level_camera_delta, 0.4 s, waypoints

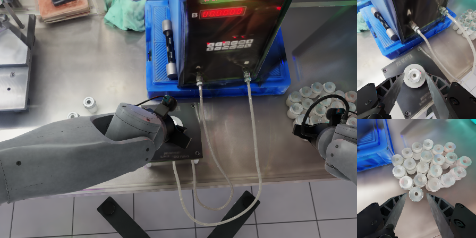R 356 823 276, 12 88 46, 96 0 -27, 41. L -20 744 264, 24 88 41, 87 0 -50, 45. Camera 879, 0 94 35, 100 0 0

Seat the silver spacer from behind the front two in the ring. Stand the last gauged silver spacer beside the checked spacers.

R499506501500500500501 L499508500500500500501
